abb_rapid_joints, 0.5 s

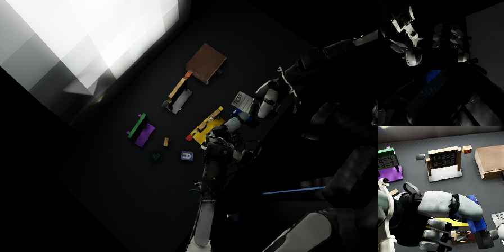R joints -24 -35 27 5 -29 49, 245 -45 195, 34 93 9, 18 3 -98, 58, tips -47 -113 68, -47 -31 74, -30 -74 2, -42 -74 -12, -52 -71 -29. L joints 26 -45 35 6 46 -67, 281 -1 202, 1 -100 -5, 19 5 -98, 45, tips 9 -105 79, 10 -34 81, 18 -73 14, 36 -72 6, 55 -70 -2. Camera 239 317 1011, 19 -21 -96, -76 -65 0
T_ROB_R: MoveAbsJ [-24.0,-35.0,27.2,5.3,-29.2,48.9], vmax, fine, tool0;
T_ROB_R: g_MoveTo 57.7;
T_ROB_R: Set_thumb [-46.9,-113.3,67.7];
T_ROB_R: Set_index [-47.1,-30.6,74.0];
T_ROB_R: Set_middle [-29.9,-74.4,2.2];
T_ROB_R: Set_ring [-41.6,-73.6,-11.5];
T_ROB_R: Set_little [-52.2,-71.3,-29.4];
T_ROB_L: MoveAbsJ [25.5,-45.2,34.6,5.9,46.0,-67.1], vmax, fine, tool0;
T_ROB_L: g_MoveTo 45.4;
T_ROB_L: Set_thumb [9.3,-104.5,79.1];
T_ROB_L: Set_index [10.2,-34.1,80.5];
T_ROB_L: Set_middle [18.4,-73.0,14.5];
T_ROB_L: Set_ring [36.4,-72.3,5.6];
T_ROB_L: Set_little [55.3,-70.4,-1.8];

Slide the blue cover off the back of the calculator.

T_ROB_R: MoveAbsJ [-21.0,-38.9,27.4,0.1,-31.8,54.9], vmax, fine, tool0;
T_ROB_R: g_MoveTo 64.5;
T_ROB_R: Set_thumb [-47.0,-112.9,67.7];
T_ROB_R: Set_index [-47.2,-31.4,73.8];
T_ROB_L: MoveAbsJ [25.5,-45.5,34.6,5.7,45.7,-67.2], vmax, fine, tool0;
T_ROB_L: g_MoveTo 0.0;
T_ROB_L: Set_thumb [9.4,-104.6,79.1];
